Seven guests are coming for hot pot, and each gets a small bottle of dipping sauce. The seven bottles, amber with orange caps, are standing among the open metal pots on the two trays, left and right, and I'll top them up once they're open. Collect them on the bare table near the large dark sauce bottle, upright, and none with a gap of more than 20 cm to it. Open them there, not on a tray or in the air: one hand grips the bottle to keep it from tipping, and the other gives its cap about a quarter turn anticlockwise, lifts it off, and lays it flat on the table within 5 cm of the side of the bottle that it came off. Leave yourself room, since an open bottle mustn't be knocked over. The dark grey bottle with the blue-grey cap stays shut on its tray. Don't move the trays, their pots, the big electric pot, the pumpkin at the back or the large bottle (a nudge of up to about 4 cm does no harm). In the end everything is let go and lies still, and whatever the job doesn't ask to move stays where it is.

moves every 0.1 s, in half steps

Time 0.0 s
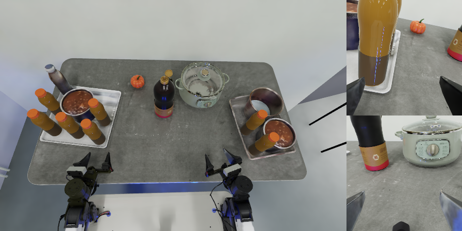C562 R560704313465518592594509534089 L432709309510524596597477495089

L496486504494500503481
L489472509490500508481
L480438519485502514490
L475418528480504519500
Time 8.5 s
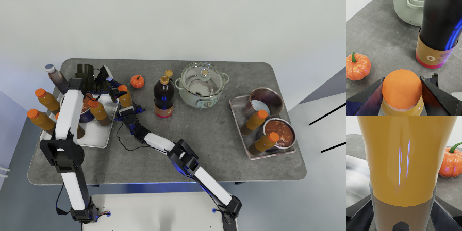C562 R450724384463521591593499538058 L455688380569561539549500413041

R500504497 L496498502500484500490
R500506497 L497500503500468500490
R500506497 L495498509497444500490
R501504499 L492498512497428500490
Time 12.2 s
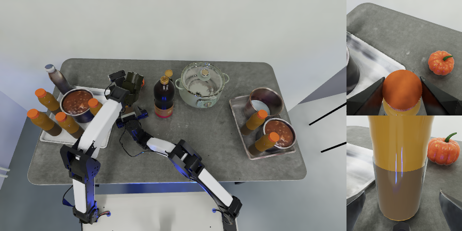C562 R455725374464524590592497538088 L452681380460562568587502549041

R550468400510510507500 L528490445500508500490
R567482407513518509500 L535494432501510499490
R597498426515528508481 L534524439503510500490
R613498437515534508481 L529552450503510500490
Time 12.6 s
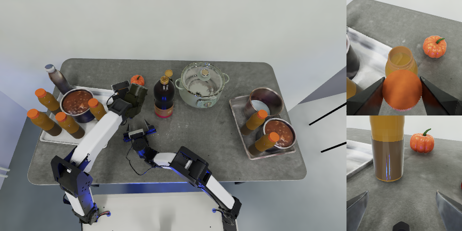C562 R470726356473518595596496528075 L458684368466562571591502542041

R629482455510534507490 L529588464503510500490
R634468465505532507500 L531608471504512498490
R636448483495526506500 L529616486504516498490
R636440493486522504500 L528616496506518497490
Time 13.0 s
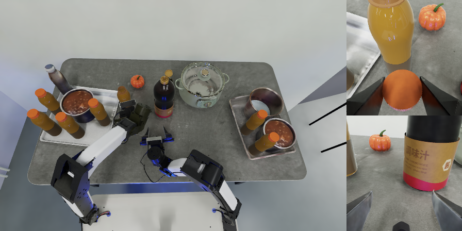C562 R492721349489518598599497512070 L462704362471563572594503535041

R633436501480518501500 L518610519506520497490
R629442500476512500500 L509612535503524497490
R627446499474510499500 L498592538504518498490
R627448499474510499500 L497578533504514498490
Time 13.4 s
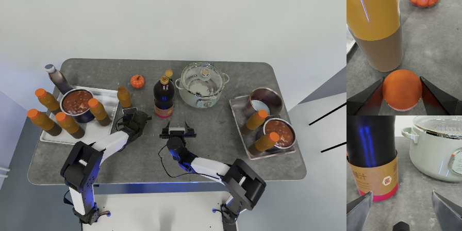C562 R522706350500532595600500500070 L463727367481562576597501523041

R630452496476510497500 L502556518503510500490
R633456493477512498500 L502544507
R632460487480514498500 L501528501
R635462484483514498500 L500522500
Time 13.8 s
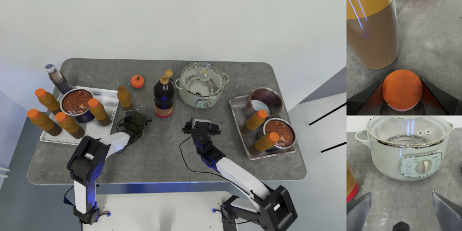C562 R549696349509543590600500490070 L463735368484562577598501520041

R635462484486514498500 L501514499
R634462486487514499500 L500508497
R634460486487514499500 L498506496499500499523
R634458486487514499500 L498508496499500499523
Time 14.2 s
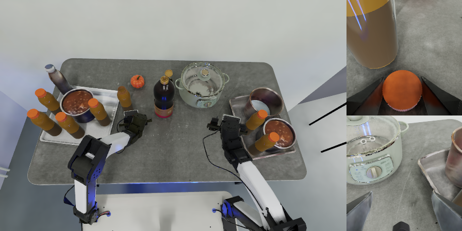C562 R576689347519551584597500478070 L463735369484561578598501520051

R632458485487512502500 L498508496499500499519
R629460485487512502500 L501508496
R620462487487510502500 L503494484
R610464489487508502500 L504478474
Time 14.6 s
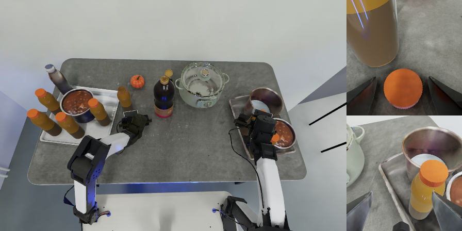C562 R603682345528558576594499466070 L463735367484562577598501519062

R579474490490504502500 L508454459
R552480493494502500500 L509434451
R521486495 L508440459
R506488497 L503458467
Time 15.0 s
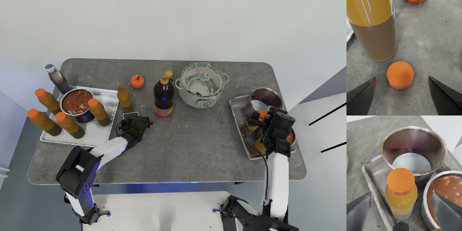C562 R613680344529562573593499464070 L466724359486562577598500518062

R499490499 L496480480
R499488499 L495490490
R499488499 L496494499
R500492500 L497494500
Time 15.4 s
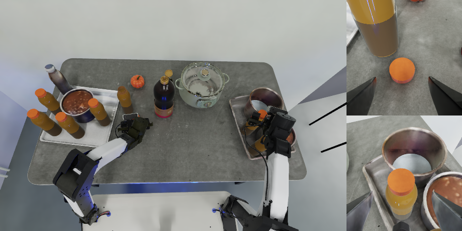C562 R613679344529561573593499464070 L465723358485563577598501518062

R500496500 L497492500
L497492500
L499494501
hold
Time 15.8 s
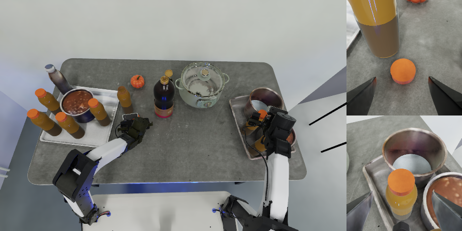C562 R613679343529561574593499464070 L465723358484562577598501519062

hold
hold
R504508514500500500494
R507518525500500500494
R510528536
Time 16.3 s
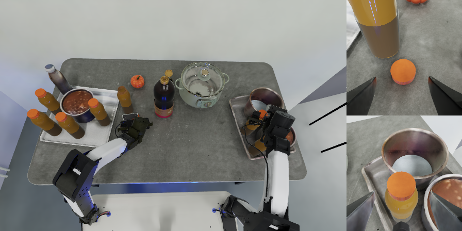C562 R614681347529561573593499464065 L465723358484562577598501519062

R512534543
R510530536
R510522528
R507512519
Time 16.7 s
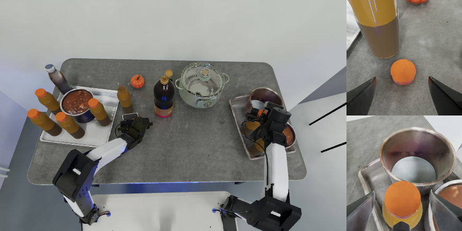C562 R616686353528562573594499465064 L465722358484562577598501519062

R505510515
R503504508
R502502504
hold
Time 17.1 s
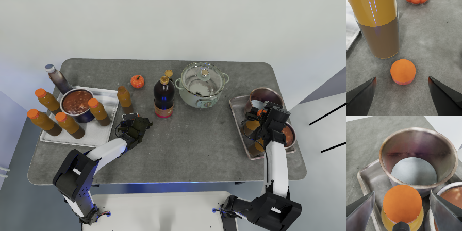C562 R616687354529561574594499465064 L465722358484562577598501519062

hold
hold
hold
R500500500500500500460
R500500500500500500460
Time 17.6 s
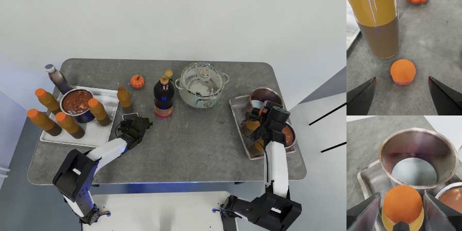C562 R616687354529561574594499465045 L465722358484562577598501519062

R500500500500500500460
R500500500500500500460
R500500500500500500460
R500500500500500500460
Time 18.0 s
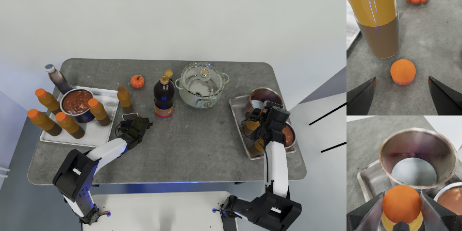C562 R616687354529561574594499465041 L465722358484562577598501519062

R500482500 L515500498501502501528
R500466500 L531500496504506501528
R500434500 L559500494509512502515
R500404503 L576502493511518502500
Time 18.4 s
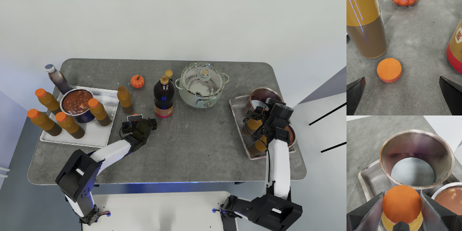C562 R616681354529563572593498464041 L473722357488559580599501514088

R490408499507500498490 L599500492516522503500
R480426493504502498490 L609496493520524502500
R451454480500506500490 L616496491520526502500
R431468472503510500490 L614496493518526500500
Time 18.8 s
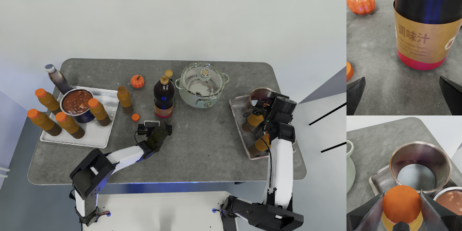C562 R609670352529563572593498464041 L495721354502549587600500498088

R411484482506516500490 L616496491520526499500
R401498497506520500490 L617496490520526499500
R398510521504524498490 L617496487520528499500
R399516538504526498490 L614496484520528499500
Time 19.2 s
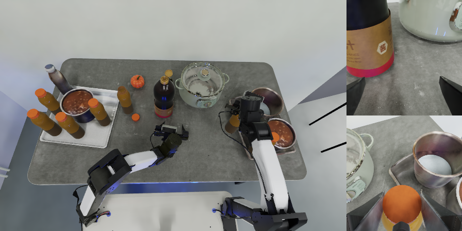C562 R589671352533564570591498458041 L515720352516539591598500482088

R401516548507528498490 L612496474521528497500
R401516548508528500490 L614494466520528496500
R412512547508528500490 L609494469517528496500
R422512545507528498490 L601496475515526495500
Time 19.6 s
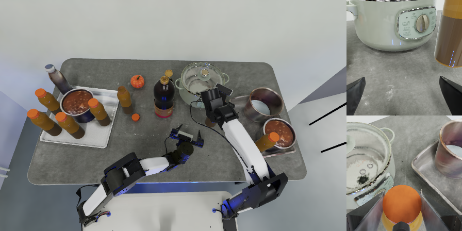C562 R565679363542564564584498446041 L539718346535525590593500464088

R452522532507524495490 L579506499511520497500
R474532520505518494490 L565514518508516500500
R499532510505512494490 L550522553504508501500
R509526505508508494490 L545528576
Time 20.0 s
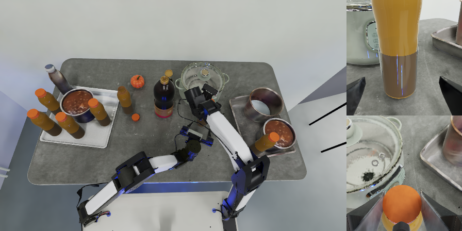C562 R558687367547564561580498440041 L551718352542519589591499458088

R512514505508506494490 L534534576497502506500
R510510504506506497490 L529538564496504507500
R507510501 L525534544497506506500
R507508498 L519530530497506506500
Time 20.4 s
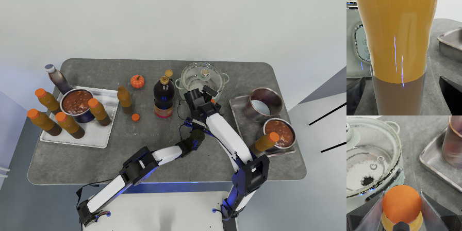C562 R559688367549561562579500439041 L556721363541519589591499458088

R506508497 L512526519497504506500
R506508497 L509524514
R504508498 L506522508
R504508498 L503522503
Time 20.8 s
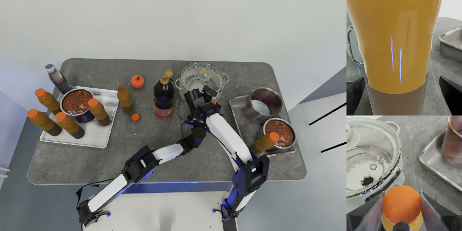C562 R559688367549561562579500438041 L558722367541520589591500458088

R504508498 L500520500
R504508498 L501520499
R503506497 L501518499
R503506497 L500518500
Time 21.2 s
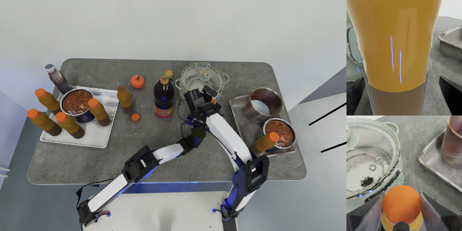C562 R559688367550561562578500438041 L558723366542520589590500457088

R501506499 L500516500
R501506499 L500510500
R500506497 L500506500
R500506497
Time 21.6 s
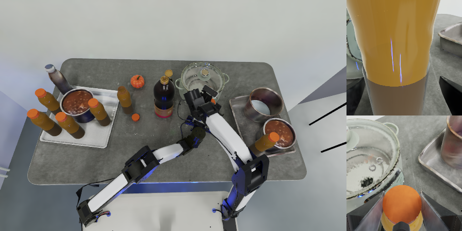C562 R559688368550560562578500438041 L558724367542521588590501457088

R500506497
R500506497
R500506497
R498502496 L497500500500500500460
R496500496 L494498503501500499460
R497500497 L494496503501500499460
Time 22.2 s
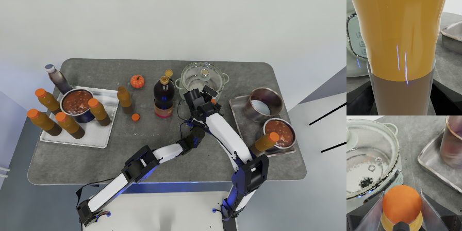C562 R559688367550560562578499437041 L557725367542522588590501457058

R497500497 L497494503501500499460
R496500499 L496494502501500499460
R496500499 L497494500500500497460
R496500499499482499490 L499496501
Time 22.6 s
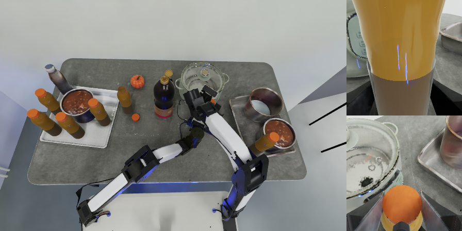C562 R559688367550560562579499438041 L557725367543521588590501456058

R497500500499468499490 L499500501
R492500503497444500490
R489498506499428499490
R485498505500420497490
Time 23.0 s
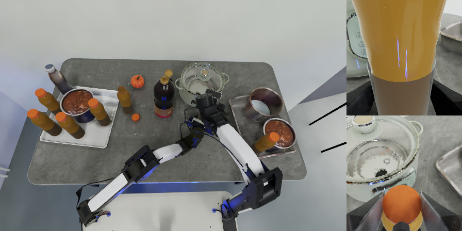C562 R558688367524561576595500469041 L557725367543521588590501456058

R485498505501418496490 L497498503
R483496504501418496490
R486496501501418496490
R486498498501418496490
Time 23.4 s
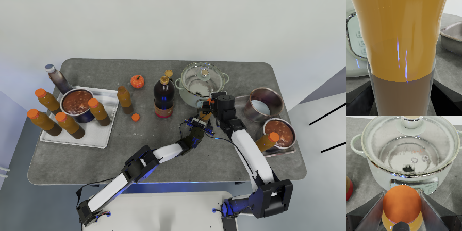C562 R555688368483561577598501521041 L557725367543521588590501456058

R486498495503418497490
R488496495503420497490
R490498493504420496490
R494492492504432496490
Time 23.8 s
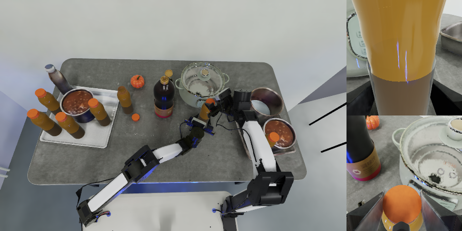C562 R554688368450560562579502562041 L557725367543521588590500456058

R497486492504446496490
R498468493504470496490
R498448496506486497490
R501456501506496497490
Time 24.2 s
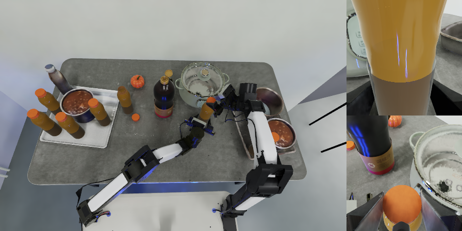C562 R553684366438562549562501578041 L557725367543521588590500456058

R501478501
R499490501
R499486504507500498490
R499484507508500500490
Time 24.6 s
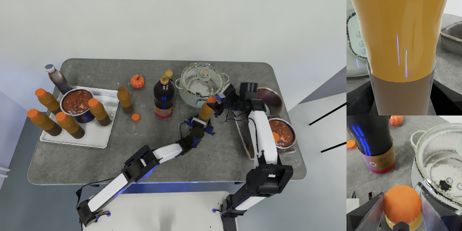C562 R553683366438562548562502578041 L557725367543521588590500456058

R499484507508500500490
R499486507507500498490
R499490504
R500494503
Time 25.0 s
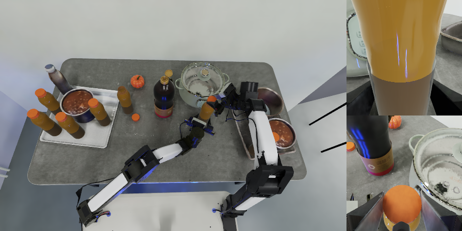C562 R553682366438561549562500578041 L557725367543521588590500456058

hold
hold
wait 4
R505494483500502500490 L500500500500500500532
R511488467500506500490 L500498500500500500532
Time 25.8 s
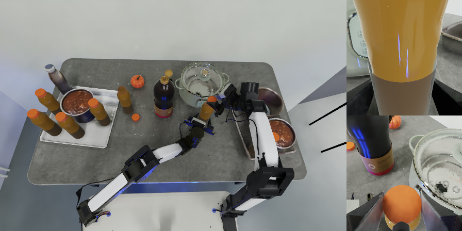C562 R554681365439561550563499578041 L556726367542521588590501457073

R520490445500512500490 L501498499500500500526
R528498431499518501490 L508498494500502500507
R528528442499518501490 L500494473
R526554459499518501490 L491488457
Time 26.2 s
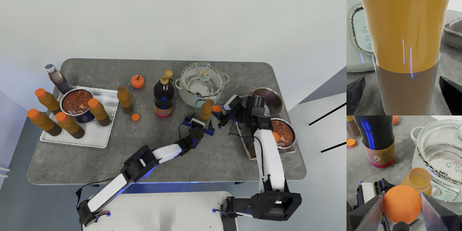C562 R558680353443561556569498573041 L555727366541523588590502457088

R528594472499518501490 L475476432
R530614479500518500490 L463468413
R532622486503518500490 L448462423501500496500
R532620488504518501490 L439458442498500496500
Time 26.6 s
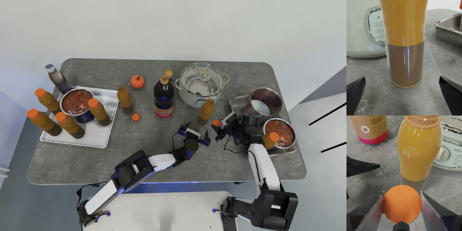C562 R563703347449562559576500565041 L548723351542524588590503456088

R518610513506518500490 L405452477493498499482
R503602535506518500490 L381446498490498502482
R494588543506514500490 L369446514486500504490
R492576539504512501490 L372452517485500505500
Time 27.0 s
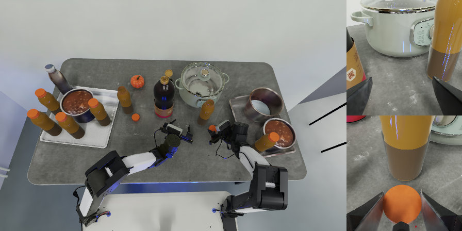C562 R564727351456562565583499557041 L522710350539530587591501459071

R496554526504508501490 L376458509483502507500
R499542513 L374460505483504507500
R500528506 L374456502486504506500
R500520500 L374454500486504506500
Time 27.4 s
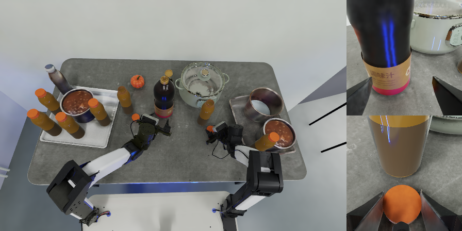C562 R564735354458561567584499555041 L499701352537538585592500460071

R500510500 L377450497485504508500
R500506497 L378448495485504508500
R500504497500500500522 L379448494486506509500
R500504497499500501522 L379444494488506508500
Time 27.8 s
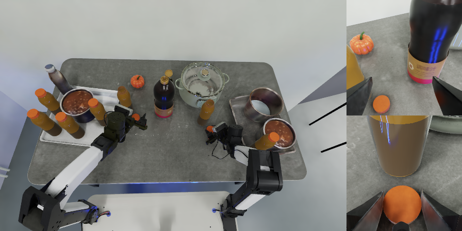C562 R564736354458561567584498555051 L469689353534547581592500462071

R500504497499500501518 L378450492488506505500
R500504497 L376456491486506506500
R506488487 L372468490486506506500
R512474478 L371474488486506506500
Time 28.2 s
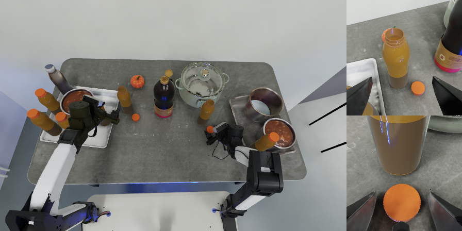C562 R565734353458561567584498554061 L442680353531555578593500463071

R519454466 L380484489488506505500
R525444455 L392492492489508503500
R520452456 L425500494492508503500
R514468464 L450498496496508502500
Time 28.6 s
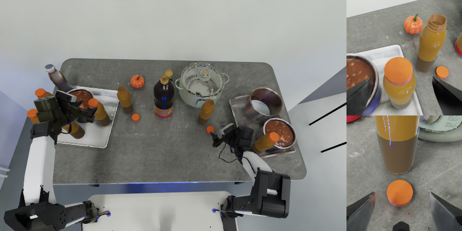C562 R569723347458560568584498554061 L421679352529561574593499464071

R504488477 L484496497500508500500
R499498489 L499494499
R498502496 L508494500
L506494500
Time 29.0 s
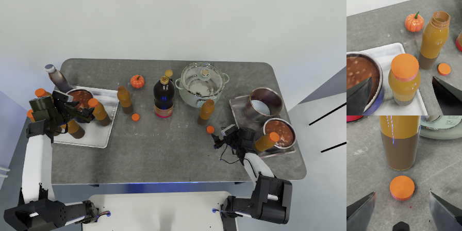C562 R570722345458561567584499554061 L419679352530562573593499463071

L506494500
L506494500
L504494501
L503496500
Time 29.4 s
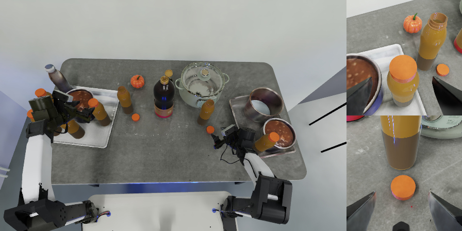C562 R569723344457561567584499555061 L420678352531561573592499461071

hold
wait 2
L505510510499500499494
L510520522499500499494
L515530535
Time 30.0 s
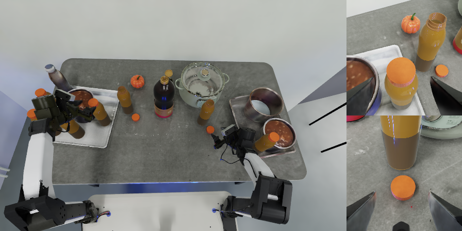C562 R569723344457561567584499555061 L422680354533561572591499460066

L514536542
L510530536
L506522529
L503514521
